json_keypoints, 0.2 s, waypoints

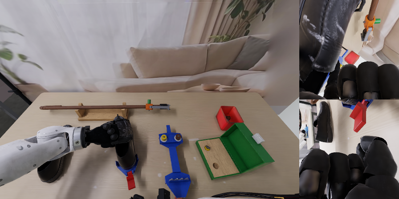R 211 50 69, 59 21 -78, 32 -95 -1, 0, tips 2 -146 193, 15 -147 189, -4 -124 119, -5 -129 104, 21 -117 96. L 434 122 104, 24 -33 -91, 28 -88 39, 62, tips -38 115 207, -12 191 202, -4 128 108, 4 136 94, 15 128 80. Camera 161 -10 622, 70 1 -72, 0 -100 -1
{"right": {"points": [140.4, 25.6, 163.0, 207.4, 59.9, 69.0, 213.9, 41.0, 68.9], "thumb": [2.5, -146.2, 193.4], "index": [15.2, -147.4, 188.9], "middle": [-3.9, -123.5, 119.5], "ring": [-4.8, -129.0, 103.9], "little": [20.6, -117.4, 96.4]}, "left": {"points": [406.2, 161.4, 214.0, 445.7, 85.5, 120.4, 423.2, 157.6, 88.4], "thumb": [-37.9, 115.4, 206.8], "index": [-12.4, 190.8, 202.1], "middle": [-3.9, 127.5, 107.7], "ring": [4.4, 136.1, 94.1], "little": [14.7, 128.0, 80.0]}}

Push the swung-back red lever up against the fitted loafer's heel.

{"right": {"points": [159.0, 30.8, 145.8, 226.3, 65.0, 51.9, 232.7, 46.1, 51.7], "thumb": [2.5, -146.4, 193.3], "middle": [-3.8, -123.5, 119.6], "ring": [-4.7, -128.9, 104.0]}, "left": {"points": [402.9, 164.5, 203.3, 435.4, 109.8, 99.7, 423.9, 145.0, 85.1], "thumb": [-38.1, 115.9, 206.7], "index": [-12.6, 190.9, 202.1], "little": [14.8, 128.0, 80.1]}}
